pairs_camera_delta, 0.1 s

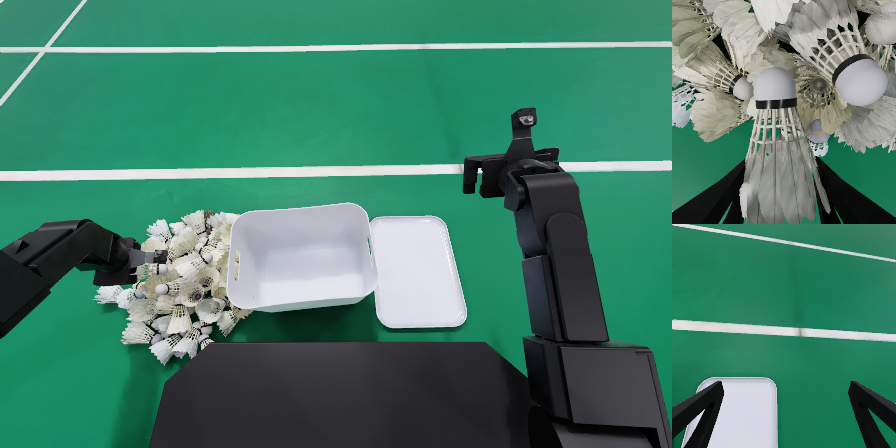R 302 -116 564, 11 -45 89, 99 -7 -15, 99. L -486 114 718, -15 41 90, 13 91 -39, 46. Base. Camera 798, 0 -50 -86

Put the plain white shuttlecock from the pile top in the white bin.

R: position x=+0 y=+0 z=+0 rotation rx=+0.1 ry=+0.0 rz=+0.0 | L: position x=+0 y=-11 z=-29 rotation rx=-0.8 ry=-0.2 rz=-0.7 grip=-2 | base forward=+0 left=+0 turn_left=+0.0
